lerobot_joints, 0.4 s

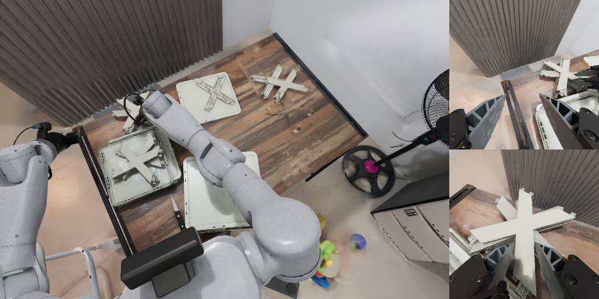R joints -36 -94 55 -30 17 41 12, 663 14 50, 55 31 -78, 50 -87 0, 35. L joints 48 -43 -53 -83 -61 53 4, 608 262 175, 68 -19 -71, -27 -96 0, 57. Camera 45 -84 935, 34 -16 -93, -43 -90 0
{"right_j1.pos": -35.6, "right_j2.pos": -94.0, "right_j3.pos": 54.6, "right_j4.pos": -30.4, "right_j5.pos": 17.1, "right_j6.pos": 41.0, "right_j7.pos": 12.2, "right_grip.pos": 42, "left_j1.pos": 47.8, "left_j2.pos": -42.9, "left_j3.pos": -53.0, "left_j4.pos": -83.1, "left_j5.pos": -61.1, "left_j6.pos": 53.1, "left_j7.pos": 4.3, "left_grip.pos": 69}

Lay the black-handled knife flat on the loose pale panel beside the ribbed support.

{"right_j1.pos": -36.0, "right_j2.pos": -90.0, "right_j3.pos": 51.4, "right_j4.pos": -38.6, "right_j5.pos": 15.9, "right_j6.pos": 46.3, "right_j7.pos": 19.4, "right_grip.pos": 69, "left_j1.pos": 47.8, "left_j2.pos": -42.9, "left_j3.pos": -53.0, "left_j4.pos": -83.1, "left_j5.pos": -61.1, "left_j6.pos": 53.1, "left_j7.pos": 4.3, "left_grip.pos": 69}
